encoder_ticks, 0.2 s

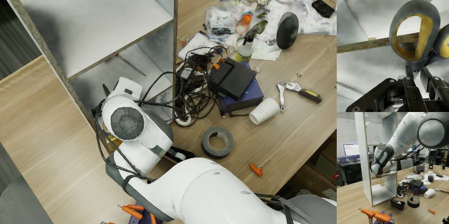R joints 37 39 -32 -97 5 168 28, 812 115 330, 62 -12 -78, 25 97 4, 19. Camera 361 236 1115, 35 -28 -89, -63 -78 -1
2470,2497,1688,943,2104,3962,2372,19

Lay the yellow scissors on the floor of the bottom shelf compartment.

2464,2478,1686,943,2102,3949,2363,0
